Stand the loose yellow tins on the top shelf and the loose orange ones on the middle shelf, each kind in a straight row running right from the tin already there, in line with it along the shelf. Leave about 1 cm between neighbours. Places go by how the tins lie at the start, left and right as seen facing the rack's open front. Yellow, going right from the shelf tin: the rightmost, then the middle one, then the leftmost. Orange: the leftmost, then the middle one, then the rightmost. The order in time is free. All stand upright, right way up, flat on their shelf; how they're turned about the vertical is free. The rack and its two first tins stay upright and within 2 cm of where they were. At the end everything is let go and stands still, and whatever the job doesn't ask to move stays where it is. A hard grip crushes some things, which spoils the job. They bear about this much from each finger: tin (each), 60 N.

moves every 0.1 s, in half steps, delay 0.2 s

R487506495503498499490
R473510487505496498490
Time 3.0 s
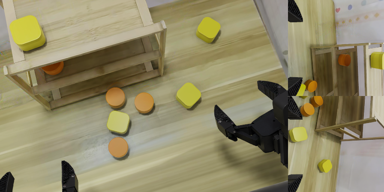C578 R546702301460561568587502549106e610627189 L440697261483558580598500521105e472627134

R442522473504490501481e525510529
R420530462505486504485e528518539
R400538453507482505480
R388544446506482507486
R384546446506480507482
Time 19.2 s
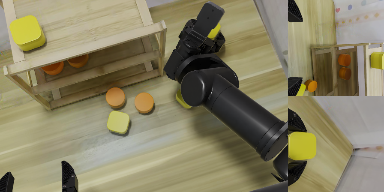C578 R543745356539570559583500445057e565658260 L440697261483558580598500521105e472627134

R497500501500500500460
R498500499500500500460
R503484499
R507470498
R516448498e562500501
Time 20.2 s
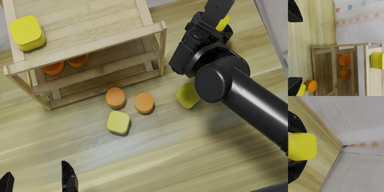C578 R546727355540571559583499444054e579658259 L440697261483558580598500521105e472627134

R507372477502484501490e555492474
R498372471502480501490e525504452
R486382458501474503490
R472386450501466503490
R459406441500460500490
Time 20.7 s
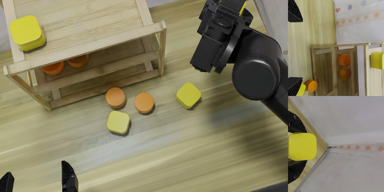C578 R547695349532570564590499457054e591657254 L440697261483558580598500521105e472627134

R449420437501456503490
R441442436501452503490e516496481
R439454437502452501490
R434470438501452498490
R430478438501450498490
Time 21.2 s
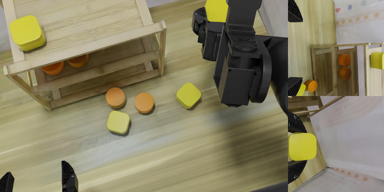C578 R533675334503570571600501496054e590659243 L440697261483558580598500521105e472627134

R426486441501450498490
R427490444503450499490
R423492444502450501490
R422492446500450500490
R420492452501450498490
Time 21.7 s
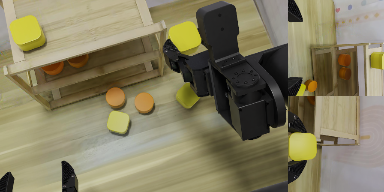C578 R514671318472570565592500540054e595656248 L440697261483558580598500521105e472627134

R420494456503450499490
R416494463502450501490e499474590
R414494467501450498490e494466605
R413494481503450497490
R406492489503450499490
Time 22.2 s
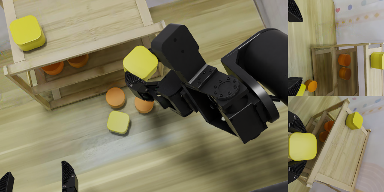C578 R492669305445570546565501576054e594653263 L440697261483558580598500521105e472627134

R409492512502458501490e456454597
R413492526502462501490e463440600
R428498552505470498490
R431498561503476499490
R448496551503484499490
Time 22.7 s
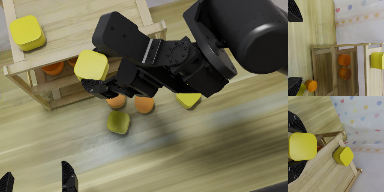C578 R469668305432570521530501596054e585643286 L440697261483558580598500521105e472627134

R464496537503490499490e483454545
R483498517e494470526
R499502513
R501504503
hold
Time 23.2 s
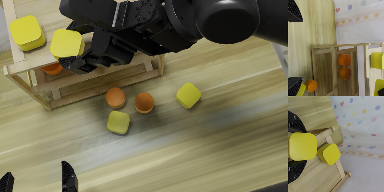C578 R459668314430570514519499598054e579633297 L440697261483558580598500521105e472627134

hold
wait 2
R499502508500494500490
R496504516500486500490
R495510535501476498490
R491514544501466498490
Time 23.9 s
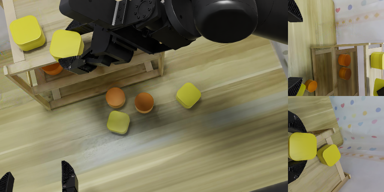C578 R459668314429570511515500599054e579631299 L440697261483558580598500521105e472627134

R492516555501462496490
R490520554501460496490
R487518549503466497490
R485518539503472499490
R481520521500482500490
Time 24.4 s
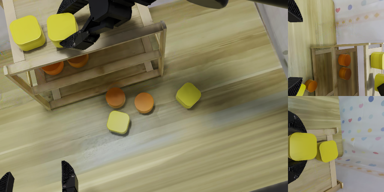C578 R456671325430570487482500598054e578619307 L440697261483558580598500521105e472627134

R486526514501492498490
R491516501501496498515
R496504499500498500515
R496498499500500500513
R498500499500500500506
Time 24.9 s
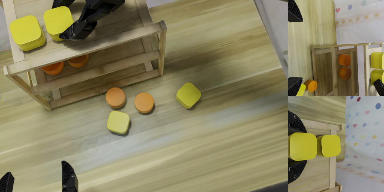C578 R453676329432571480471499596058e572616308 L440697261483558580598500521105e472627134

hold
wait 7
R500486500
R500472500
R499454497499502502500 Le460494493
R501444498499506502500 Le450492491
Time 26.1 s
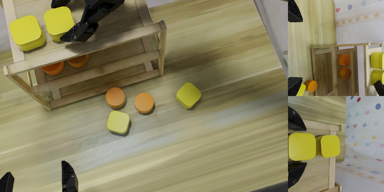C578 R453675329433571480471499596067e572616308 L440697261483558580598500521105e472627134

R500444489499516502500
R497446480501526503500
R497458463500536504500
R497470452499542504500 Le457492494
R497482443498544506500 Le457492496
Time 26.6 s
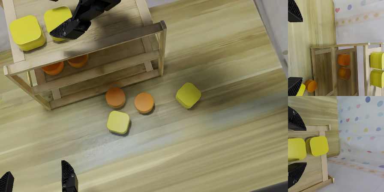C578 R452662326429570491487499599067e574616308 L440697261484558580598500520105e467627133

R491486441499546508500e457612429
R498500439497548507500e446620408
R501506438497548507500
R516522437497550507500e470600385
R529534432495552507500 Le477496499
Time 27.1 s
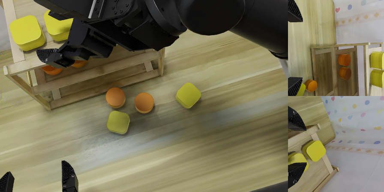C578 R452659316430567524529497596067e568637293 L440697261484558580598500520105e463626133

R549554429496546505500 Le477496499
R558562428496540505500e561552399
R579576434497536501500e593534410
R592586439500532500500
R597592443498526499500 L513504510499504502491
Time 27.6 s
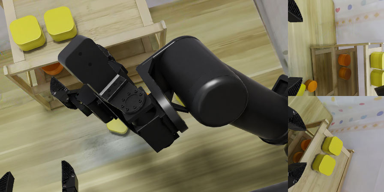C578 R463669303444563553568499573067e572656266 L440697261484558580598500520105e460626133

R597594443496520500500 L528506517499508502491
R600592453498518499500 L554512538500518500483
R602594454498516499500 L572518552498526499487
R603594456496514499500e593462433 L593520564498532499483
R604596459497514497500e579460436 L603520572500534500488
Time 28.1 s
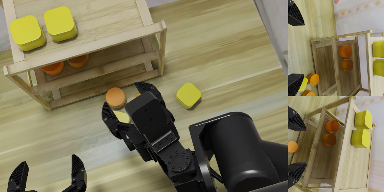C578 R487689294456561566584500555067e598655247 L448700265490559580599500512093e457630136

R604594463497518497500 L608524574500534500483
R604596465499518497500 L609526573500534500488
R590586468499516497500 L610526571500536500492
R577574472497514497500 L609528568499536502500
R548550487499512497500 L609530568499534502500
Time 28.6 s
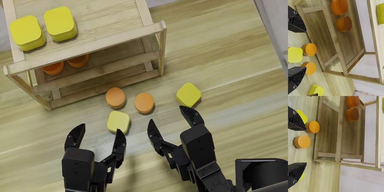C578 R511710287467560573591500541067e614647234 L475707281515561578598499482071e450645153

R529536498501510498500 L612532565499534502500
R509514504 L610536560499532502500
R504506500 L609538555499532502500
L604546551499532502500
L601552550499532504500
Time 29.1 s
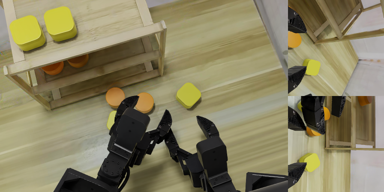C578 R520720285474561575594500534067e615646229 L504717296537562569589499454069e450657176

L557534531499520504500
L514508514501506503500
hold
hold
hold
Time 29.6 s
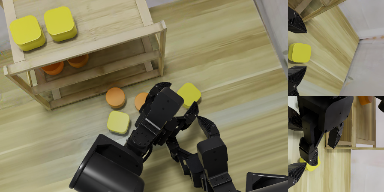C578 R520720285474561575594499533067e615645228 L520724304547564561579500439069e454661192

R515504482504506501500
R533510464507512503500
R556526434508518501500 L497504501
R569530422510522502500 L499504502500502500500
R562532423506520500500 L507516505500506500500e482498523
R554528433505518498500 L512526507500510500500e482498534
R538518459505512498500e480496458 L513538511499514502500
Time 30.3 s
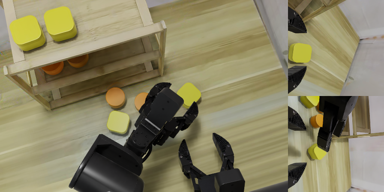C578 R531722275483552584598501520067e613644219 L520725304548563561579500438069e453661193

R524516473503506499500 L518542509499516502500
R514508491 L515534510499512502500
R508506497 L512526507499508502500
R504502500 L507512505
R504502500 L501504503e491498512
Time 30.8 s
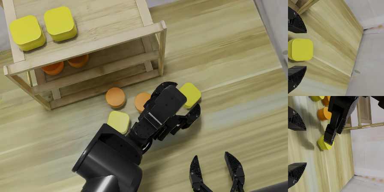C578 R537725267489549586599501513067e610644211 L524734305554564555571500430069e451660201

R504502500 Le490498509
R504502500
R504502500
hold
hold
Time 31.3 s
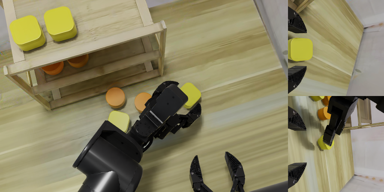C578 R537725267489549586599500513067e610644211 L524735306554564554570500429069e451660204

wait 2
L501512503
L503522503
L507536505
L508544507
L506540507e508498529
L504534506e504496529
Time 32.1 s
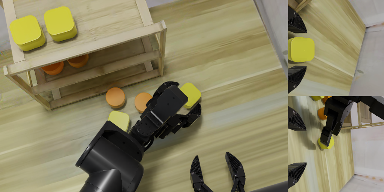C578 R537725267489549586599500512067e610644211 L525740307554564554571500429069e453660206

L502516505500502500460
L502506501500502500460
L502500501500500500460
L502500501500500500460
L502500501500500500460
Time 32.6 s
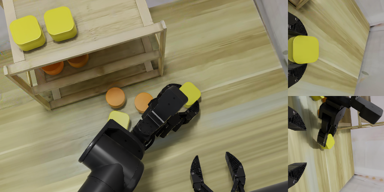C578 R537725267489549586599500512067e610644211 L526745308554564554570500429054e454660210

L501500498500500500460
L502484494
L504468489
L499434487501504498490
L489410485501508498490
